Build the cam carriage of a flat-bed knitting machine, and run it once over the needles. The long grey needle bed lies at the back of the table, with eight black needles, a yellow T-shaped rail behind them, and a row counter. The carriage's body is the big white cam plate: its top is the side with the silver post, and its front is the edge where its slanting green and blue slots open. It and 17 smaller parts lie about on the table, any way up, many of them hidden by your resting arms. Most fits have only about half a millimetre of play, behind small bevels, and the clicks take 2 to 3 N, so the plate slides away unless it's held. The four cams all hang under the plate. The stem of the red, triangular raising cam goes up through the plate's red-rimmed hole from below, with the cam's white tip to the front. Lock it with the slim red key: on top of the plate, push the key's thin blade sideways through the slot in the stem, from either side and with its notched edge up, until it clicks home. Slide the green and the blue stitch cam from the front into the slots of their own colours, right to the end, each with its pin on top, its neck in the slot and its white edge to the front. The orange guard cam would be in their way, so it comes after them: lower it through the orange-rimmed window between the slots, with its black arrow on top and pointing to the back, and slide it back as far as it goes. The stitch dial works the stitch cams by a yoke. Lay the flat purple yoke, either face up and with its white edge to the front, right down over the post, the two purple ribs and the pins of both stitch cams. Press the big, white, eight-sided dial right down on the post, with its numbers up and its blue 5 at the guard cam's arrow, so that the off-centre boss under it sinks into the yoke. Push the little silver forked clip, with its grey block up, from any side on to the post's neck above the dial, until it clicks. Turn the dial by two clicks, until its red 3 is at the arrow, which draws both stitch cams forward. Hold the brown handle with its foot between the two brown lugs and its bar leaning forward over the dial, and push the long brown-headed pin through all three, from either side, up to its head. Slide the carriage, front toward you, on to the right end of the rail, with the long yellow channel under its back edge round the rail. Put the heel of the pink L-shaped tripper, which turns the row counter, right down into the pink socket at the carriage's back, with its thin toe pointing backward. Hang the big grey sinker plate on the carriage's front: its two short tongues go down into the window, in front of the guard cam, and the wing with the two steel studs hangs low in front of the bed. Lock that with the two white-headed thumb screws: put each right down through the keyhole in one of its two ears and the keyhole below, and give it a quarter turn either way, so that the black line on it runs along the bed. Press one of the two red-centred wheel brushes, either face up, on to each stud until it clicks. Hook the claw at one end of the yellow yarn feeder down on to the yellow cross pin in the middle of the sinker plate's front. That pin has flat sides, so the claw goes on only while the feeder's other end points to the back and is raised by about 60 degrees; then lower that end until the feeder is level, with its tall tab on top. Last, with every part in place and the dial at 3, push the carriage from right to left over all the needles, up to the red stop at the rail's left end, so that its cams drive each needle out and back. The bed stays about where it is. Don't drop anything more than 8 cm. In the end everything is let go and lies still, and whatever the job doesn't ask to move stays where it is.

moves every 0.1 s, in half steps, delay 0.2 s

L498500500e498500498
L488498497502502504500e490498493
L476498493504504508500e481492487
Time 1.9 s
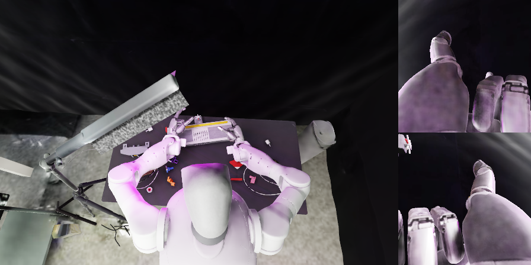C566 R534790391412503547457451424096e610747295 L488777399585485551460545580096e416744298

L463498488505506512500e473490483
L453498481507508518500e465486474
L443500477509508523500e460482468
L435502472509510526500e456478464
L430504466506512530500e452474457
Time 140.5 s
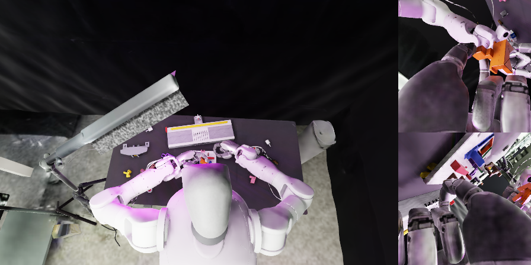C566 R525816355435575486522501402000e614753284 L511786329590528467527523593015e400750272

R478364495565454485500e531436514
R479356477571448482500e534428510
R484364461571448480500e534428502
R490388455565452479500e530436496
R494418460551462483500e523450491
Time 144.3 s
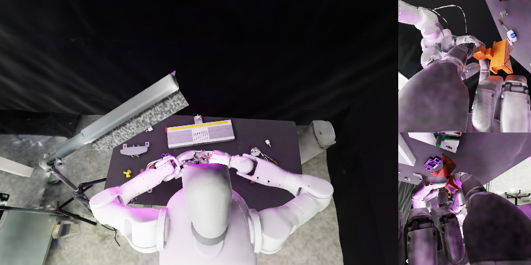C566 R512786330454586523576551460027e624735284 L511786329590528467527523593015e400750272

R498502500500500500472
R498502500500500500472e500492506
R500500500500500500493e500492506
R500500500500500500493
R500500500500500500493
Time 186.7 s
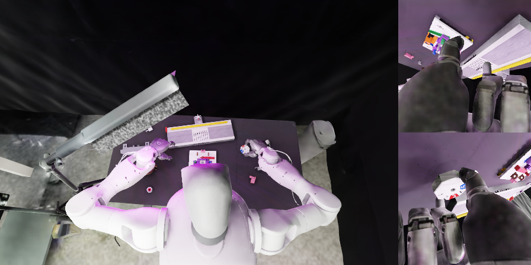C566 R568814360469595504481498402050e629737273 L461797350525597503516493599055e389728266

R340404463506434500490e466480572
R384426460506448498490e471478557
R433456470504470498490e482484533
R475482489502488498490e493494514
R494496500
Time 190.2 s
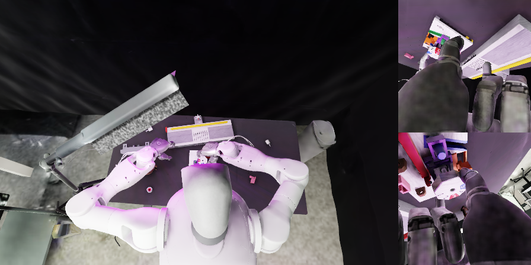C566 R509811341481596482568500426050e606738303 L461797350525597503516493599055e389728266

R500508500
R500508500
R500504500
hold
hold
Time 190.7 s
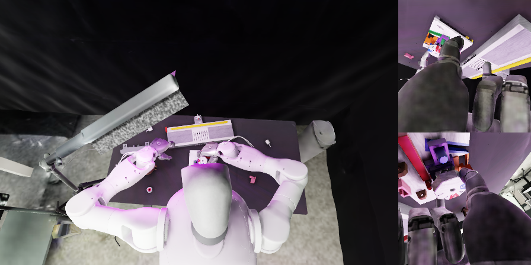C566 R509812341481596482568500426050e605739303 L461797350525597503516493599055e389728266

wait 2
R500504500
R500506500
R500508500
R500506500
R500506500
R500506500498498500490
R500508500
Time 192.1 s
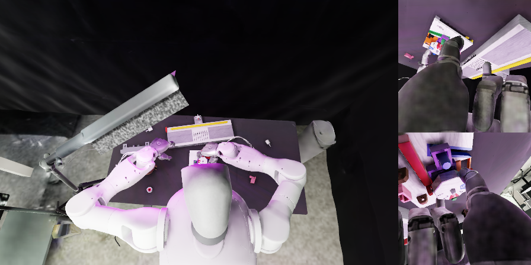C566 R509815342481596481568499427050e604740303 L461797350525597503516493599055e389728266

hold
hold
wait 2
R500502500500500500524
R500502500500500500524
R500502500500500500520
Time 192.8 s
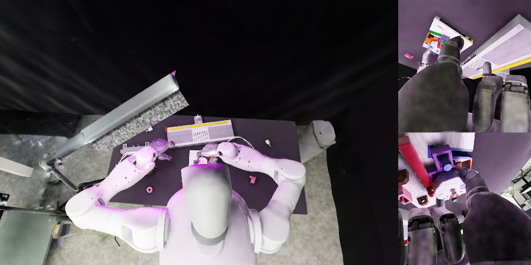C566 R509816342481596481568499427051e604740303 L461797350525597503516493599055e389728266

hold
hold
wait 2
R502488502
R506476504
R508472506
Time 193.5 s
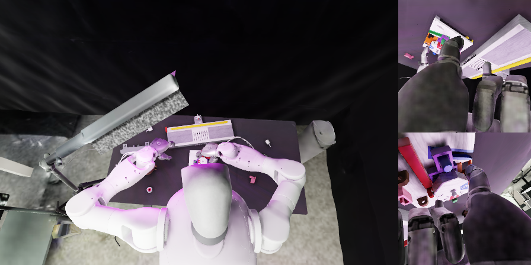C566 R509816341481596481568499427069e604740303 L461797350525597503516493599055e389728266

R506480504
R502492502
hold
hold
hold
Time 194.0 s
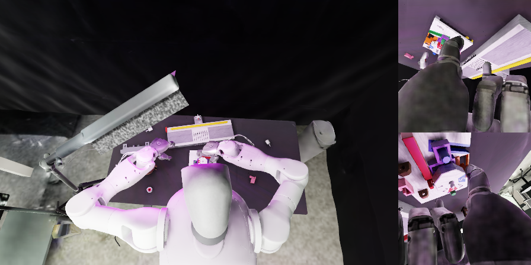C566 R510811342481596481568499427069e606738302 L461797350525597503516493599055e389728266

R518492501494506506500e519502485
R554480503487518515500e548504457
R566478504487520515500e555502451
R536490502494510506500e527500473
R508498500
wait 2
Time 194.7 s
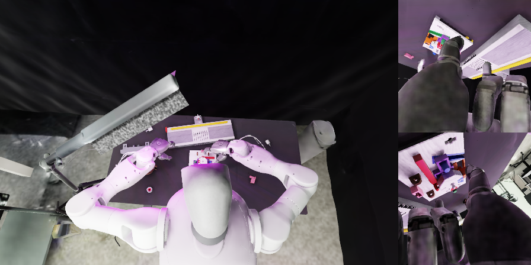C566 R519808343471593476560499420069e614739295 L461797350525597503516493599055e389728266

hold
R512504501498504504500e507504490
R548518503493514510500e526510465
R600534503489528517500e548514432
R652544500487538519500e561508405
R695548488489542515500e566494389
R720542472496542508500e560474385
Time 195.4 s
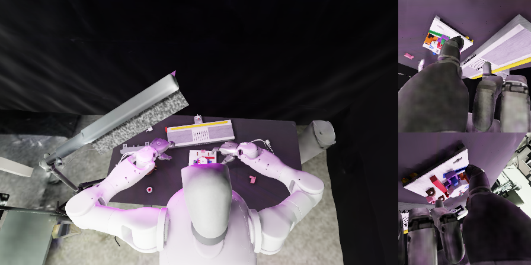C566 R534812343459588476549499413069e621740286 L461797350525597503516493599055e389728266

R727528458500538500500e552454395
R707510453504530494500e539444414
R663496457505520490500e525448437
R598494471502510492500e512466465
R537498490e505488488
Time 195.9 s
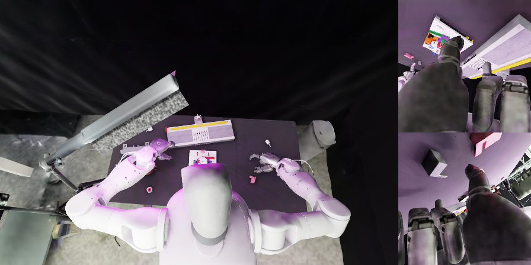C566 R588819335450586491518500402069e634732260 L461797350525597503516493599055e389728266

R506498498
hold
hold
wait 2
R498504500502500502489
R494508502502500502489
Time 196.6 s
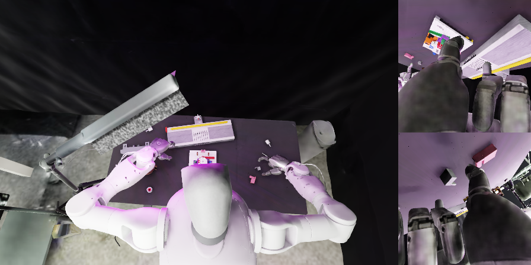C566 R596819332452587493515500401069e635728256 L461797350525597503516493599055e389728266

R494508500500500500495
R496508500500500500489
R496508500500500500488
R496506500
R498506502500500500493
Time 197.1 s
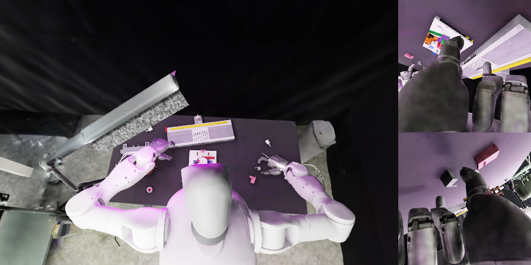C566 R595820333451587493515501401050e635730257 L461797350525597503516493599055e389728266

R498508500500500500492
R496508500
R496508500
R496508500
R498506500
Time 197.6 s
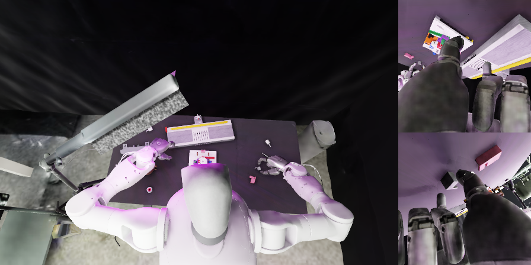C566 R594822333451587493515501401039e635731258 L461797350525597503516493599055e389728266

R498504500
R496506498
R496508498
R496508500
R498508500
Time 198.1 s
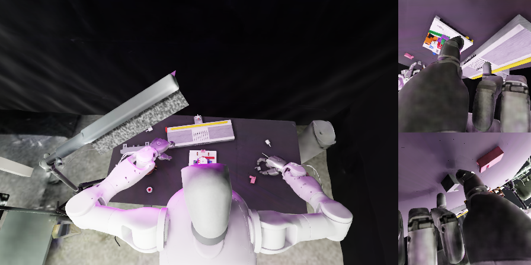C566 R594823333451587493515501401039e634732258 L461797350525597503516493599055e389728266

R498506498
R498504498500500500462
R500502500500500500462
R500500500500500500485
R500500500500500498485
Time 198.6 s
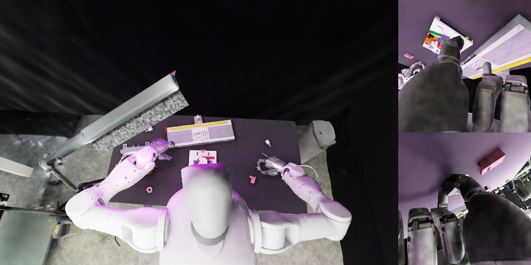C566 R593824333451587493515501401018e634732258 L461797350525597503516493599055e389728266

R500502500500500498485
hold
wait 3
R485492511498504506490e498504504
R446472537495514518490e495512512
R403450561492524532490e491518520
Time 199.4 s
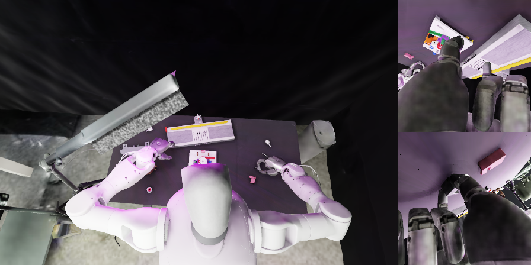C566 R593824333450587493514501401018e634733259 L461797350525597503516493599055e389728266

R384438564488524537490e489522525
R395438550486518535490e489518523
R430456530491510524490e493512516
R471482510495504510490e498504506
R494496502
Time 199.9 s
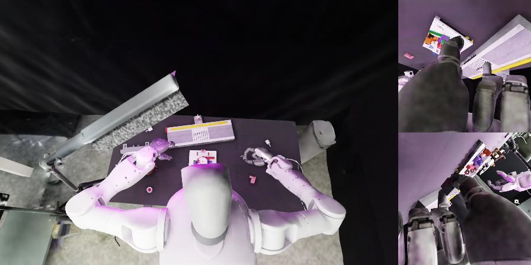C566 R569811346428569497497493400018e632737263 L461797350525597503516493599055e389728266

hold
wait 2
R492496504498502502490e498502502
R465490512493504512490e493512512
R431480522487508523490e485524523
R400468527478508533490e478534533
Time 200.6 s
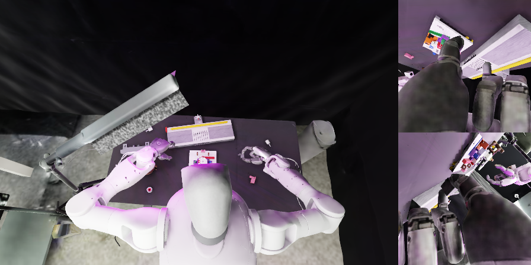C566 R565809348425566497495490401018e631738265 L461797350525597503516493599055e389728266

R379458524472506539490e470538540
R365450519468504542490e463538546
R359442508464500542490e459538548
R362436499464494540490e457534548
R372436489466490536490e458530544
